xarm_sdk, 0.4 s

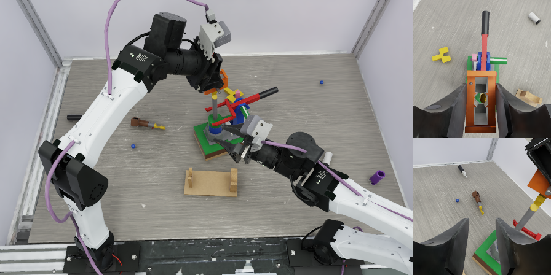R 222 -25 290, 53 85 4, 81 -52 26, 32. L 368 -21 326, 33 -81 -48, -93 -37 -1, 32. Camera -182 16 959, 51 -1 -86, -3 -100 -1
right.set_servo_cartesian([221.9, -25.4, 290.2, 80.9, -74.8, 156.7])
right.set_gripper_position(310)
left.set_servo_cartesian([368.1, -20.9, 326.1, -178.9, -61.1, -69.2])
left.set_gripper_position(309)

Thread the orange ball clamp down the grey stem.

right.set_servo_cartesian([221.9, -25.5, 289.9, 81.4, -74.9, 156.3])
right.set_gripper_position(314)
left.set_servo_cartesian([367.4, -21.5, 326.3, -178.7, -61.4, -69.5])
left.set_gripper_position(203)
